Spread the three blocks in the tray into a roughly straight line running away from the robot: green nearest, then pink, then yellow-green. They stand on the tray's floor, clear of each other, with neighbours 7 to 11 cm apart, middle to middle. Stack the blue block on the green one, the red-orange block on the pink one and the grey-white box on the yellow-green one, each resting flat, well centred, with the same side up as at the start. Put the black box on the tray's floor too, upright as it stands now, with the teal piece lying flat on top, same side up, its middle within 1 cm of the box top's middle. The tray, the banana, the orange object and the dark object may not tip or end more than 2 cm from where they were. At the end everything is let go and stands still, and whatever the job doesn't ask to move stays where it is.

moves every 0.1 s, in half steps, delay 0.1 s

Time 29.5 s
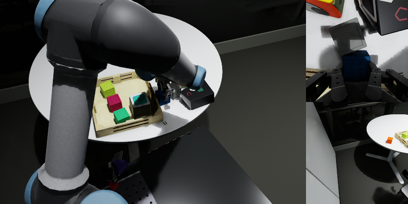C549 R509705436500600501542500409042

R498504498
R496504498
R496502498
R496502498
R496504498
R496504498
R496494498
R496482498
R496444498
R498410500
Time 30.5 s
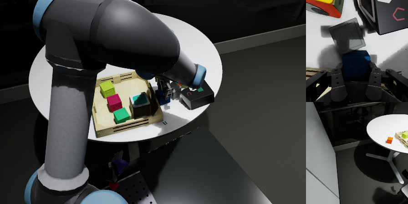C549 R509702436500600500542500409041

R486380493500498502490
R475376485
R442400463502496500490
R420428448
R391466429502494498490
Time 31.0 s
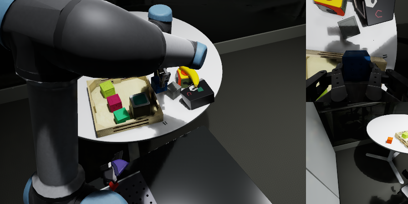C549 R501680430500600500543500410041

R382484422
R374498416500494500490
R376496416
R395506429500494500490
R413518440
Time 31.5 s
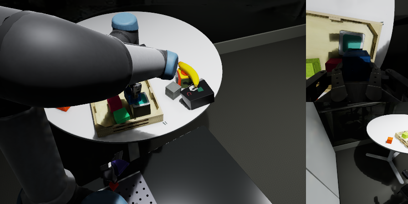C549 R474678412500600500546500411041

R448524465
R467522478
R488512493
R494506496
hold
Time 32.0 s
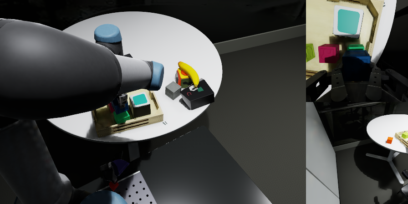C549 R468682407500600500547500412041

hold
R496518500
R496536500
R498544500
R500538500
R500528500
